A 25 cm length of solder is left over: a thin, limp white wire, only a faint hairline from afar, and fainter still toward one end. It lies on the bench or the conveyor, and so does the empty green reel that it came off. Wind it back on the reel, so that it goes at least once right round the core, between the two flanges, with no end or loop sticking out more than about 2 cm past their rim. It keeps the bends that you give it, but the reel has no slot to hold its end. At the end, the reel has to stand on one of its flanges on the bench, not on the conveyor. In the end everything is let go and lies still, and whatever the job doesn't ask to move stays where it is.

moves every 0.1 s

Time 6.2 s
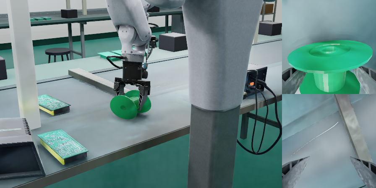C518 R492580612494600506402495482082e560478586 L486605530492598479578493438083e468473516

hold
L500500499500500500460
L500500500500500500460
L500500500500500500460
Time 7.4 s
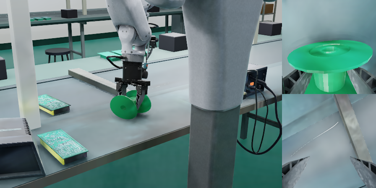C518 R492580612494600506402495481082e560478586 L486605530492598480578493438060e468472515

R499501498500492499500 L500490500505498498490
R497503496501488499500 L500483500509497498490
R498504494501485499500 L501480501511497497490
R497505491500482498500 L502478500512497496490
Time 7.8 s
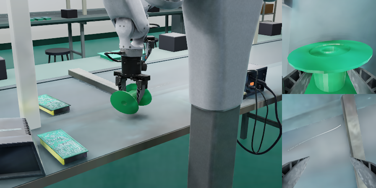C518 R491580610494600506407497462082e559478586 L486599530497600492580498440060e464466508

R497505492500481498500 L501479502513497496490
R496505493500481498500 L502484502514496496490
R498506492500481498500 L503488503514496496490
R497505492501482499500 L505493502513496495490
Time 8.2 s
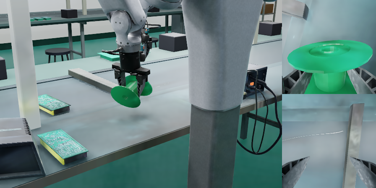C518 R490582608495600505422499438082e557479585 L487593532502599512583505445060e458462496

R497506491500482498500 L506496504513496495490
R497506491500481498500 L506498503513496495490
R496505491500481499500 L506499503513497495490e482512476
R496505490499481499500 L507500502512497495490e483515477
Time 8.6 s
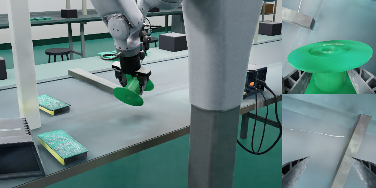C518 R490584606496600505439502421082e556479584 L489592534507595529585510449060e452464489

R496505490499481499500 L508500503513496494490
R496505490500481499500 L508499503513496494490
R496505490499481499500e493499496 L507500501512496494490
R496505489499482499500e491497494 L507500502512497493490
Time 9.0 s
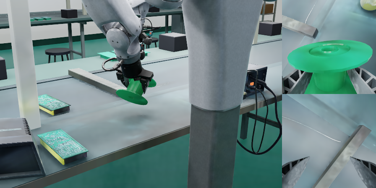C518 R488586602496600503467501406082e555481584 L492592536513586549589512456060e447471481

R497504494501481498500 L506501502512497493490
R496504492500481499500 L506500503512496494490
R496505491499482499500e488494491 L506501502512497493490
R496505490499481499500e484490487 L507501502512497493490
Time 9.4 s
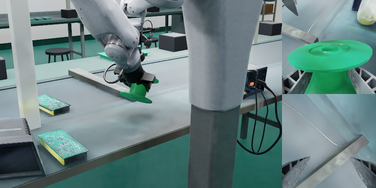C518 R488588599497600501490501400082e552480582 L495591538518576563591511460060e443477476

R496502495502480499500 L504501503512496494490
R495502494501481499500 L506501503512497493490
R496504492500481499500 L506501503512498493490
R495504493500481500500e486494487 L505502503512498493490
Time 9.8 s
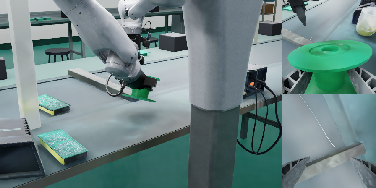C518 R486589596498600501522501402082e547478578 L497591540522559578594509466060e441488472

R495504493500481500500e485494486 L505501504512497493490e497529488
R497503494501480499500 L505500505512497493490e498530488
R496504492500480499500 L506500505513498492490
R496504493500480499500 L506503505513498492490
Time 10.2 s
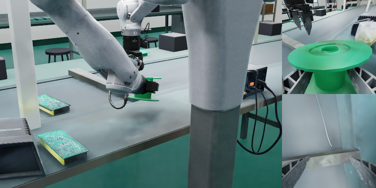C518 R485591594499600501549501413082e543476574 L499591542525541588595505471060e440500469

R495504493500481499500 L505506504512498493490
R496503494500484499500 L505511503510499494490
R497503494500488500500 L503514502508500495490
R498503495500491500500 L503514501506500496490
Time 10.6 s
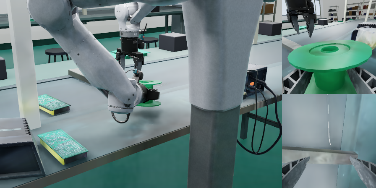C518 R484592592500600501566501425082e541477572 L500596543526528593596501473060e442511470

R499502496499494500500 L502510501504500498490e504518492
R498501497499496500500 L502507501503500498490e503514490
R498501499500496500500 L499505502
R498502498500496500500 L501505502502500499490
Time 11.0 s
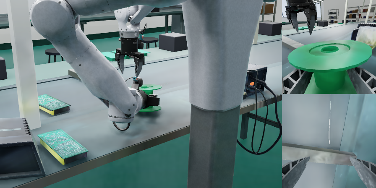C518 R484592591500600500571500429082e540477572 L500600542526524593596500473060e443517468

R498502497500497500500 L502504502503501499490
R498502497500497500500 L501505502503500499490e503511492
R499501498499497500500 L500504502e503510489
R499501499
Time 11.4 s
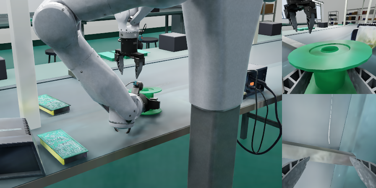C518 R484592590501600500573500432082e540477571 L501602543526522594596500473060e444520466

L500498501
L501497501
R499501498 L501497502
L500498502
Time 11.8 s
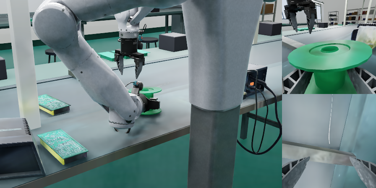C518 R484592591501600500573499432082e540477572 L501602543526522594596500473060e444521466

hold
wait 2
L501501500501501499490
L501504501
L501506500
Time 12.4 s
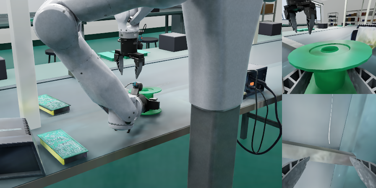C518 R484593590501600500573499432082e540477571 L501602543527520594596500472060e445522466

L501506500e503507493
L500506500e503507490
L498507499
L498507499
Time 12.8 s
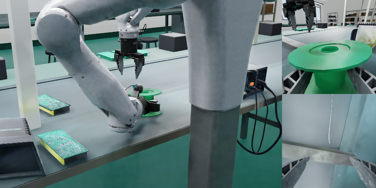C518 R484593590501600500573499432082e540477571 L501604543527520594596500472060e446523464

L499506499
L500500500
L500500500500500500490
hold
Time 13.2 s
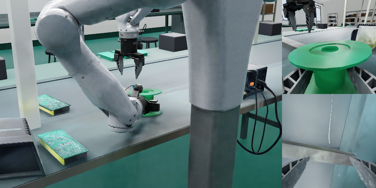C518 R484593590500600500573499432082e540477571 L501604544527520594596499472060e446524464

L500502499
hold
hold
R500500500500500500460 L500501500500500500524
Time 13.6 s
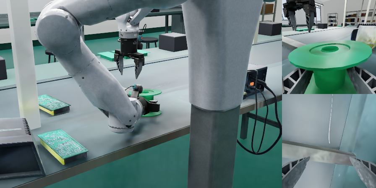C518 R484593590500600500573499432076e540477571 L501604544527519594596499472061e446524465

R500500500500500500460 L500500500500500500524
R500500500500500500460 L500500500500500500520
R500500500500500500468
R500500500500500500481
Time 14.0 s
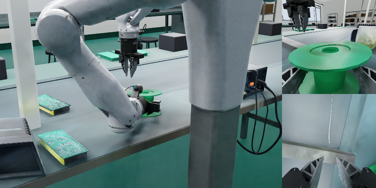C518 R484593590500600500573499432022e540477571 L501604544528519594596499472082e446524465

R500500500500500500493
hold
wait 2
R501502502
R502504503
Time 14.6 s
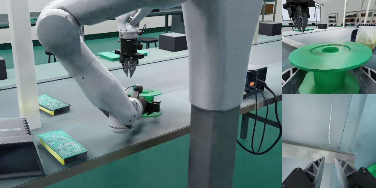C518 R484593590500600499573499432019e540477572 L501604544528519594596499472082e446523464

R504507506501499500500 L497499490498500501500
R507508509 L494497481497500501500
R508509509 L491494471495500501500e497484464
R507509509500499500500 L490493467494500502500e498479457
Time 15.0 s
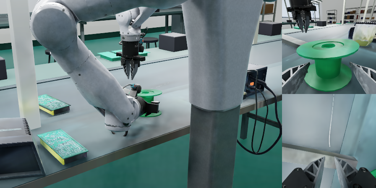C518 R485596592500600500574500433019e540479573 L499602535528525593596500471082e445519456

R505507507 L489493476496498501500
R505507507 L487491478496500502500
R504508506 L483488475493503503500
R504508506 L480488476493501503500
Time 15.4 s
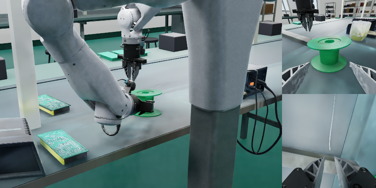C518 R486599593500600499575500434019e540481573 L494599525530533590595500469082e446509441

R504509505 L476485481494501504500
R504509505 L475484480493503504500
R504509505 L473483485494502504500
R503509505 L472482485494502504500
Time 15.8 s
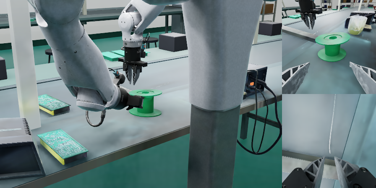C518 R487602594500600499575500434019e540484574 L487594516534545583592501462082e455500421

R502510504 L471480484494503504500
R502509503 L471481487495501504500
R502509502 L473481486494502504500e524490479
R502510502 L474481483493504504500e520489485
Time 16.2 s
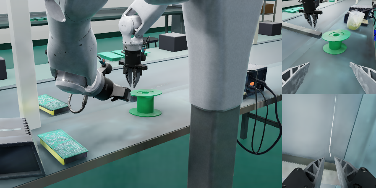C518 R487606595499600499575500433019e540487574 L477588509536555576590501457082e468497408

R502510502 L476484483494504504500
R502508502 L479486486495504503500
R501507503 L481489488495503503500
R501506503 L483491491496502503500
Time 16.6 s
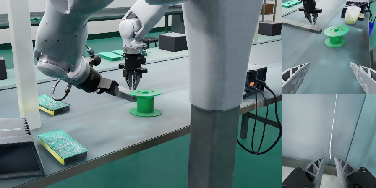C518 R487609595499600499575500433019e539489574 L469583503538562569587501451082e472494404

R502505502 L487492492497502502500
R502503502 L490494494
R501503502 L492495495499501501500
R501502502 L493496496498501501500
